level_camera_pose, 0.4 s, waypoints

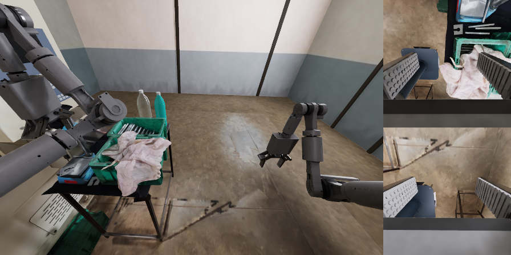R 416 539 439, 1 100 -1, 100 -1 1, 81. L -433 295 342, 0 100 -1, -4 1 100, 81. Base. Camera 629, 1 57 82, 100 -2 0
R604635360501600499600499501081 L392574335500600499496501600081 B500500500

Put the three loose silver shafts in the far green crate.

L392574336500600499496501600081 B502498500
